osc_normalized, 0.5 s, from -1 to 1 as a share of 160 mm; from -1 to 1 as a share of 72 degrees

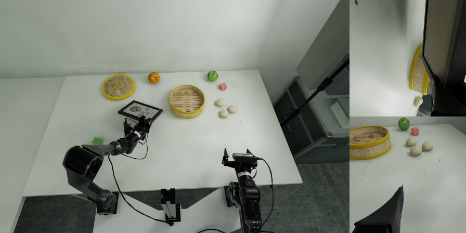R 171 -317 123, 92 -9 -37, -10 -100 1, 100. L 370 106 104, 81 -42 -42, 40 -13 91, 15. Camera -133 -7 957, 53 -2 -85, -5 -100 0

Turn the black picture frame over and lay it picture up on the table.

[0.000, 0.000, 0.000, 0.000, 0.000, 0.000, -1.00, 0.001, -0.001, 0.002, 0.000, 0.000, 0.000, 1.00]
